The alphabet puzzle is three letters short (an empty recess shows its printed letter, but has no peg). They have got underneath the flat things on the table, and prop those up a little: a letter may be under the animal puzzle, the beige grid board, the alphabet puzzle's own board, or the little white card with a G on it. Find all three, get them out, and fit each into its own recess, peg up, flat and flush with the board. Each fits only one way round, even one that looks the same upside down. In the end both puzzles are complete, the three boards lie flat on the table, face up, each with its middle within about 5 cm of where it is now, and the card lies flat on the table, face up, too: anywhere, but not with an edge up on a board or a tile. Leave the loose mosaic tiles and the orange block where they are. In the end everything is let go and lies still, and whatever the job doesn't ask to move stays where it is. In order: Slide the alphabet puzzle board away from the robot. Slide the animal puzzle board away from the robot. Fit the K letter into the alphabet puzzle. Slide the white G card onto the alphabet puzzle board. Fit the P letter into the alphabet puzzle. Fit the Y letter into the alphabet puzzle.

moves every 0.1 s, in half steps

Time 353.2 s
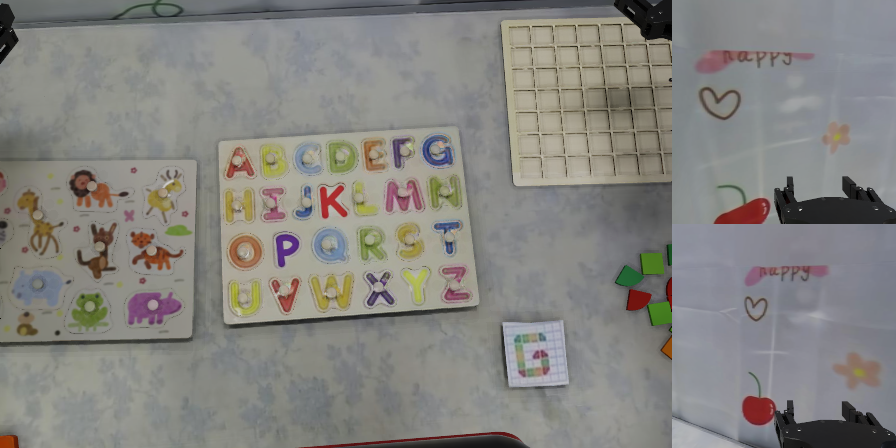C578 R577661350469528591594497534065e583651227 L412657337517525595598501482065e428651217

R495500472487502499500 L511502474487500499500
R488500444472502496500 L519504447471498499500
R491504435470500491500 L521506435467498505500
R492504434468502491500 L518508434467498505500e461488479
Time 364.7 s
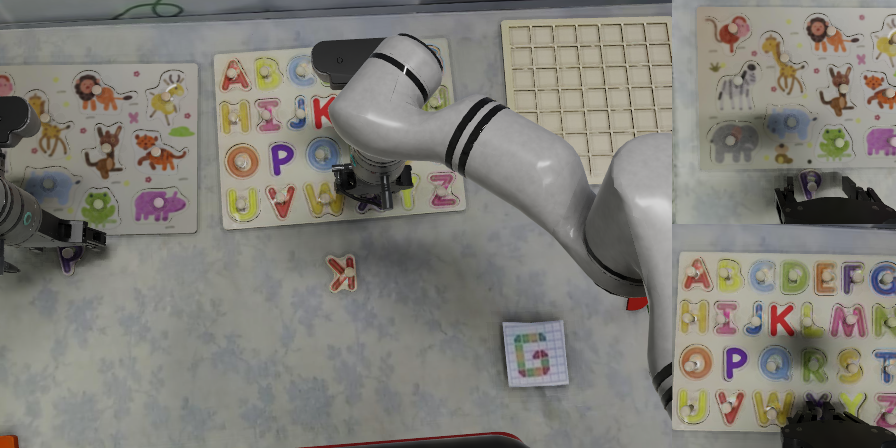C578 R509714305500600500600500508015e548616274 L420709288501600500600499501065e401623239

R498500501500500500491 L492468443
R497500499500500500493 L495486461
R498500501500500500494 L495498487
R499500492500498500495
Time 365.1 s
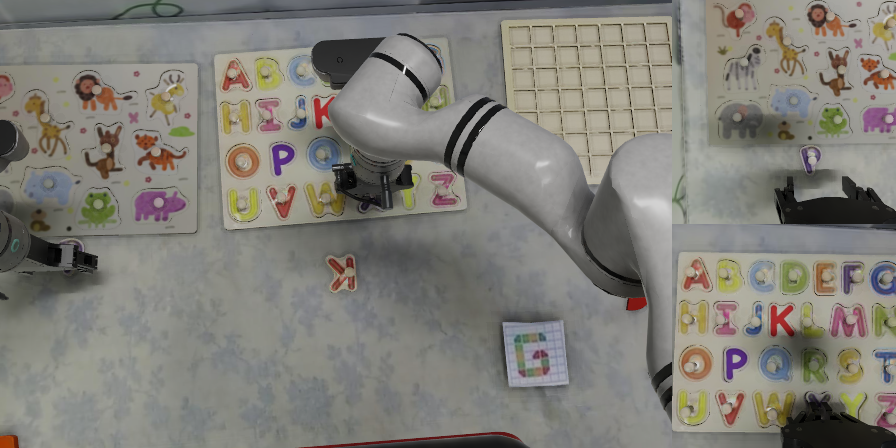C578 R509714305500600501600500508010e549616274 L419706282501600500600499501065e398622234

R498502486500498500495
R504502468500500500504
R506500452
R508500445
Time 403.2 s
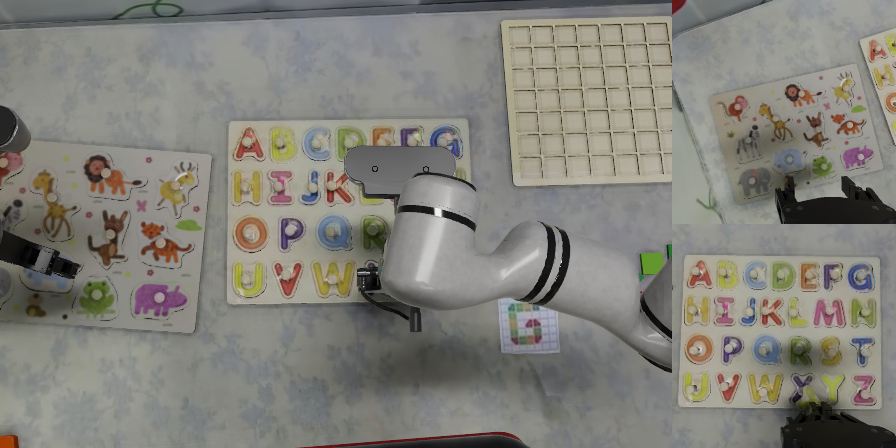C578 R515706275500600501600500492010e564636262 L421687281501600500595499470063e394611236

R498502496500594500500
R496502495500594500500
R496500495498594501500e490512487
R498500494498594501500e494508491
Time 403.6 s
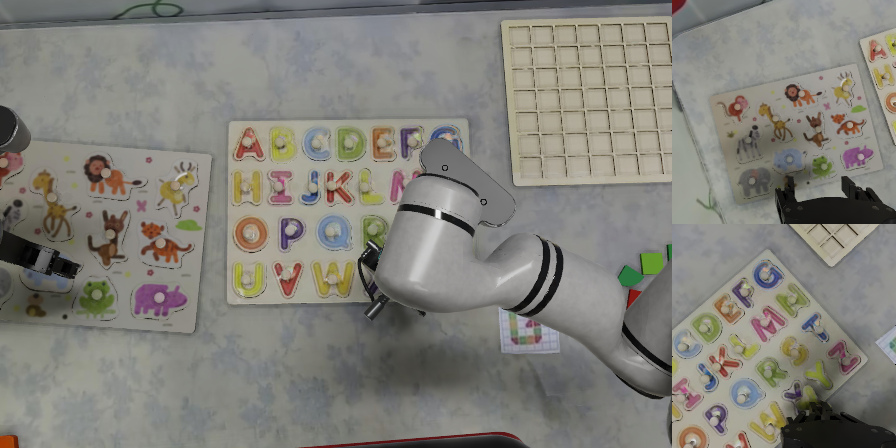C578 R515706275500600501568500427010e561640258 L421687281501600500595499470063e394611236

R499500498498592501500
R498500496500552500500
R498502494500510500500
hold
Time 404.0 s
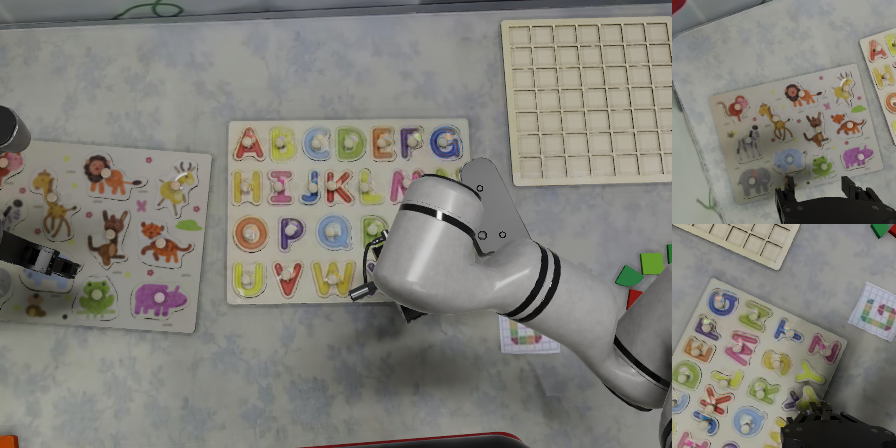C578 R515706275500600500542500409010e560642256 L421687281501600500595499470063e394611236

hold
hold
R513506505
R524512512
R527512513
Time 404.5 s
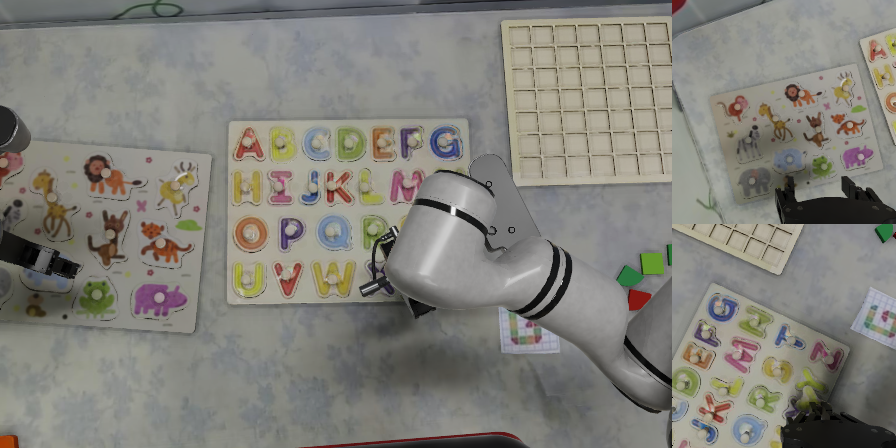C578 R518708277500600501542501409010e563642256 L421687281501600500595499470063e394611236

R521510509e532482521
R517508506e533478523
R518504512
R511504506
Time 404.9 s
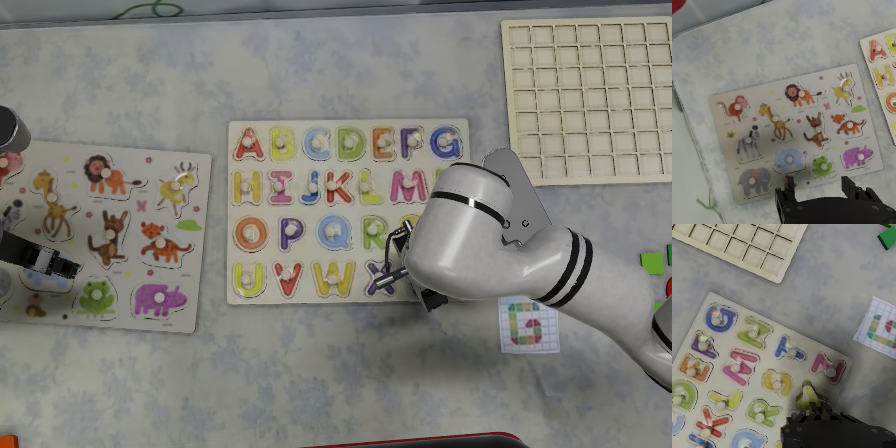C578 R521709278500600501542501409010e568639258 L421687281501600500595499470063e394611236

R504508500
R501512497e508490510
R501516497e509490511
R502510504
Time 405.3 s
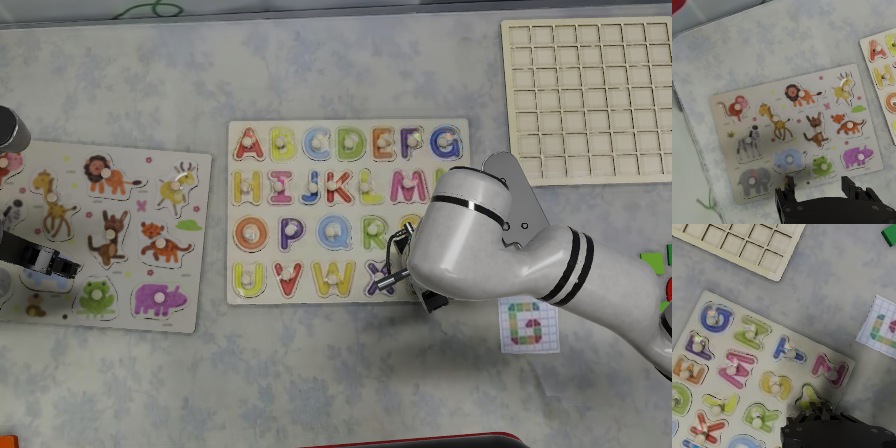C578 R521712278500600501542501409010e569638259 L421687281501600500595499470063e394611236

hold
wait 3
R501502497
R501506497
R502508499
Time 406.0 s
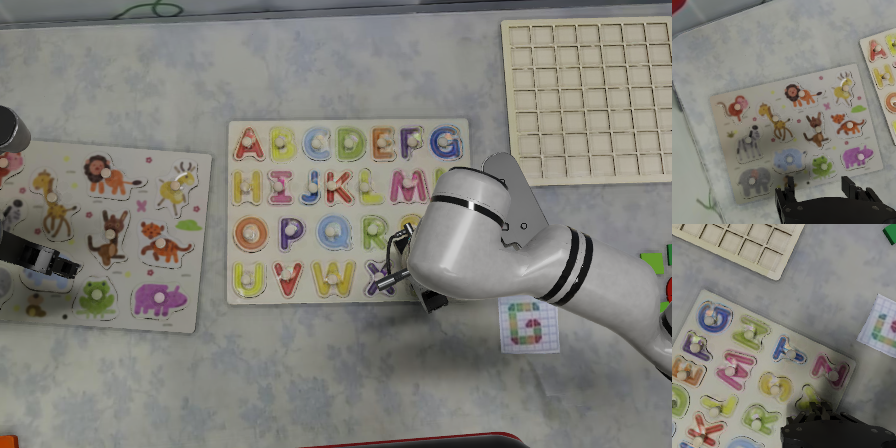C578 R521713278500600500542500409010e570638259 L421687281501600500595499470063e394611236

R500508500
R500504500e504490509
Re504490509
R500502500498498501514
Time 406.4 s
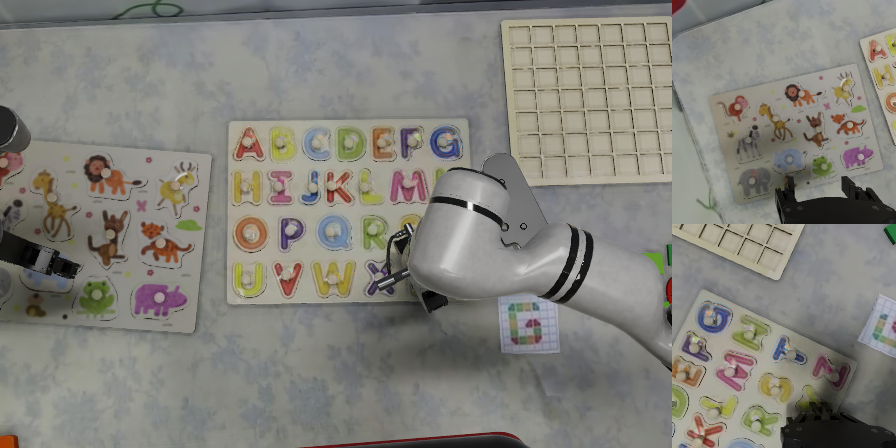C578 R521713278500600500543500409011e570637260 L421687281501600500595499470063e394611236

R500502500498500501510
R500502500500500500506
hold
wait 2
R500482500
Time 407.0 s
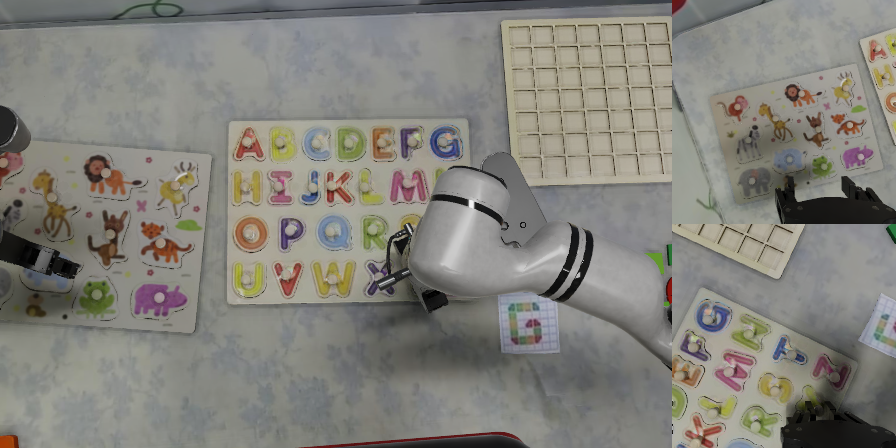C578 R521713278500600500543500410019e570637260 L421687281501600500595499470063e394611236

R500466500
R488470496
R479482491
R476486488
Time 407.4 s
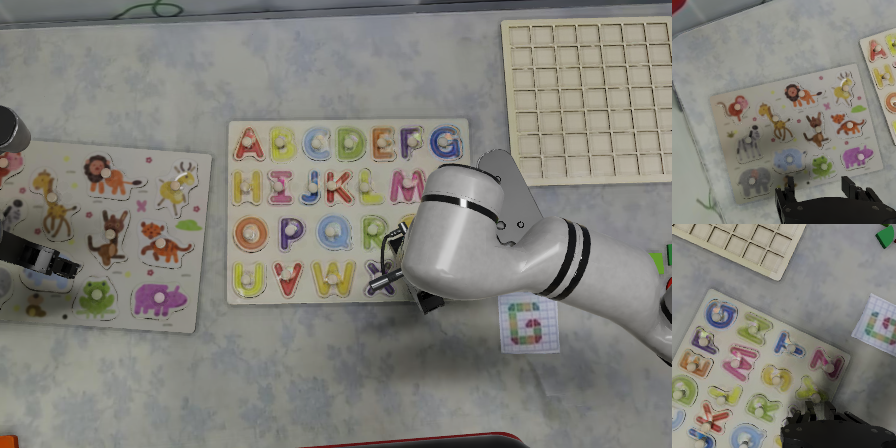C578 R519708277501600500543500410019e568636262 L421687281501600500595499470063e394611236

R481490490
R484492492e490486513
R484492492e493484516
R488492496
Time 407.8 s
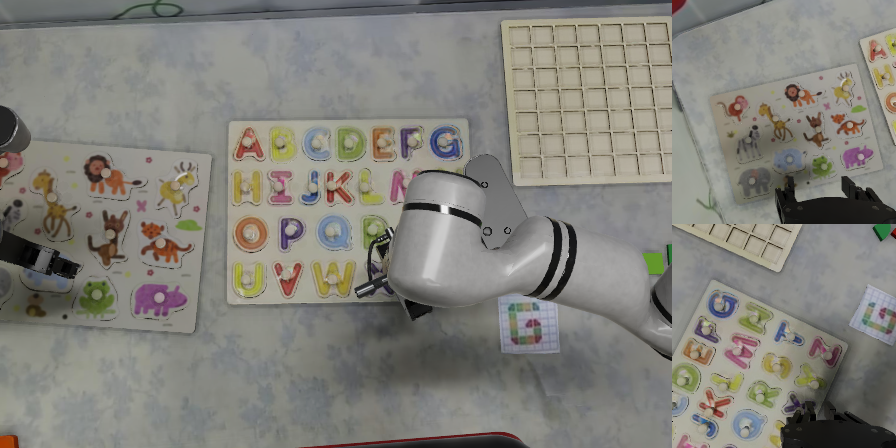C578 R516706276500600500543500410019e566634264 L421687281501600500595499470063e394611236

R490492496
R488494492
R491496495
R495498498
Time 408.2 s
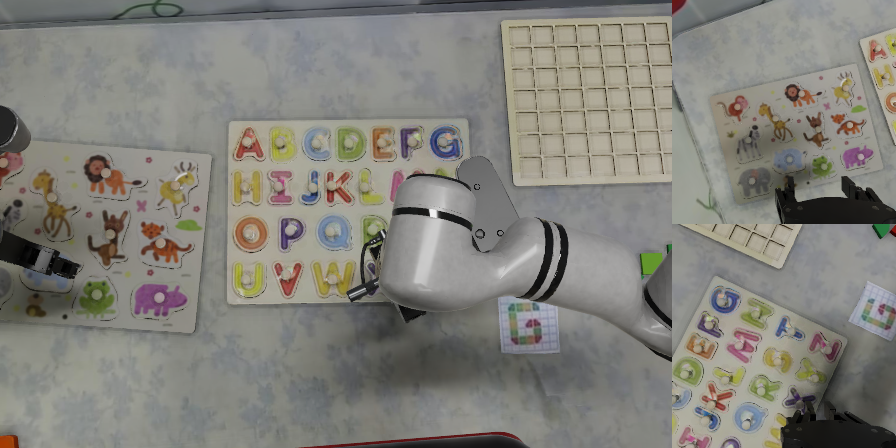C578 R514706275500600500543500410019e565633264 L421687281501600500595499470063e394611236

hold
hold
R499462498500500500540
R499424498500500500540
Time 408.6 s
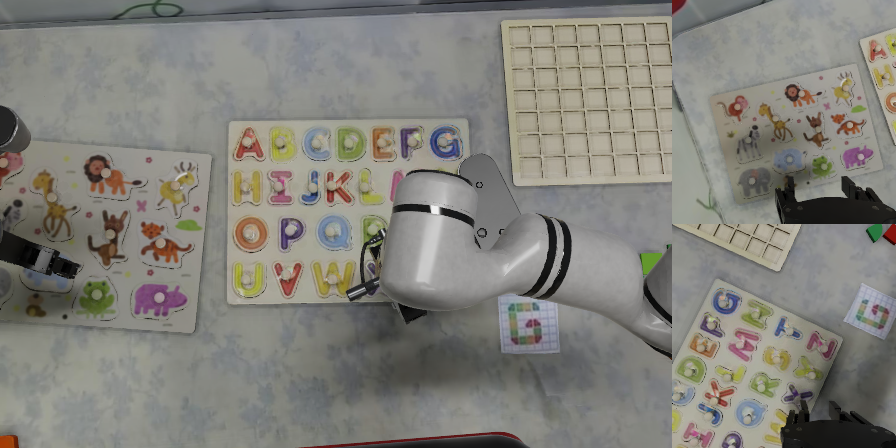C578 R514700274500600500542500409042e564632266 L421687281501600500595499470063e394611236

R501408502500500500532
R501408502500500500513
R501448502e496460528
R501486502e504476516
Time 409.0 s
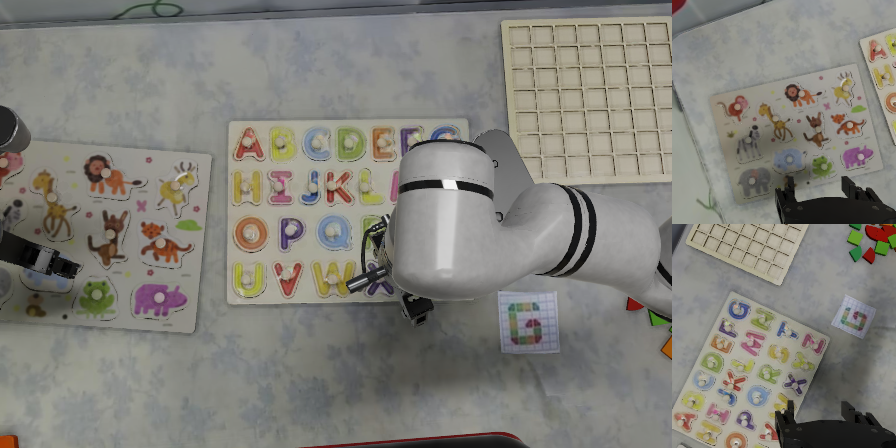C578 R514687274500600500542500409064e562625271 L421687281501600500595499470063e394611236

R503498503
hold
hold
hold
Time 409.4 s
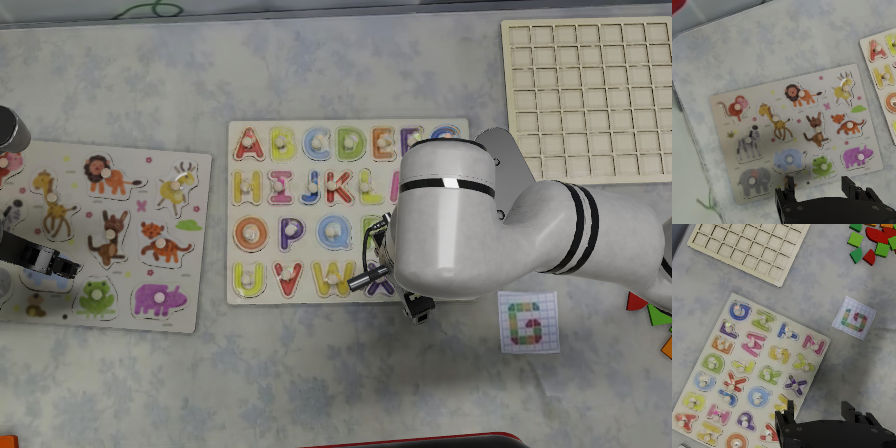C578 R514686275500600500542500409064e562624271 L421687281501600500595499470063e394611236

hold
hold
hold
hold
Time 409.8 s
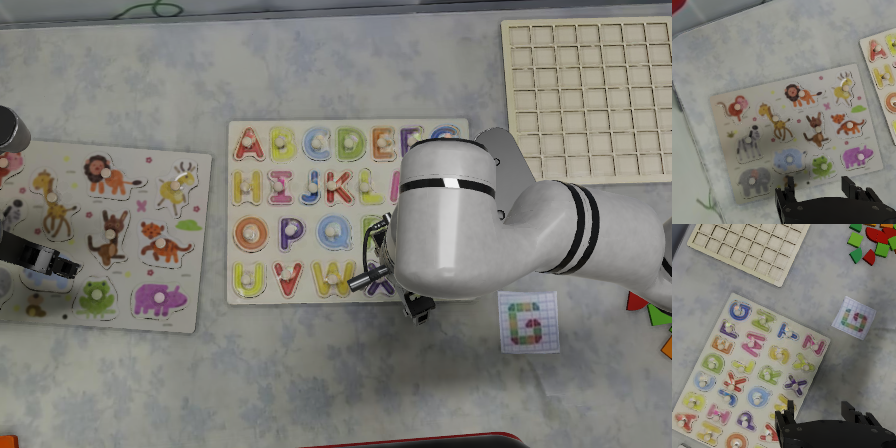C578 R514686275500600500542500409064e563624271 L421687281501600500595499470063e394611236

hold
hold
hold
hold
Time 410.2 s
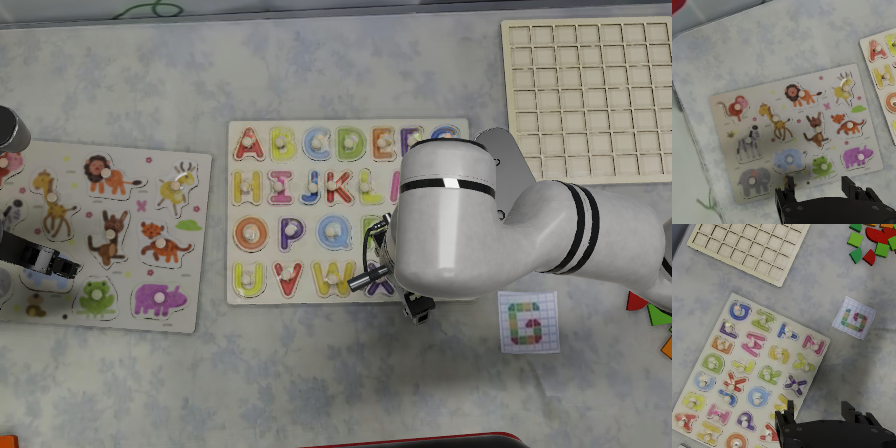C578 R514686275500600500542500409064e563624271 L421687281501600500595499470063e394611236

done
